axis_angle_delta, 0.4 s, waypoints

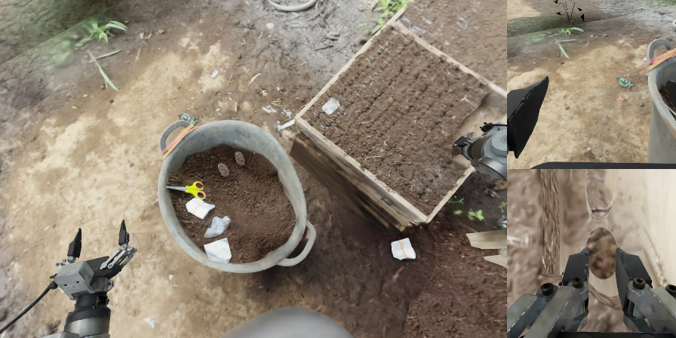R 398 -793 329, 22 -52 -82, -94 -35 -3, 19. L 544 214 443, 96 -14 -25, -15 -99 -2, 92. Camera 349 -78 992, 33 -14 -94, -38 -93 0

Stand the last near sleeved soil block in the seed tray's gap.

right position: -0.1 -0.2 -0.8; rotation: -0.53 0.01 0.85 0.4; gripper: 0.0
